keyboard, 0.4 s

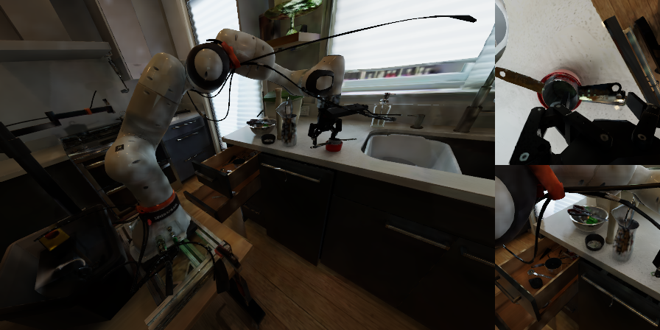R 319 338 697, 0 100 -1, -97 -1 -23, 85. Camera 384, -7 50 86, 99 13 0

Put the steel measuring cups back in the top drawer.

> f3
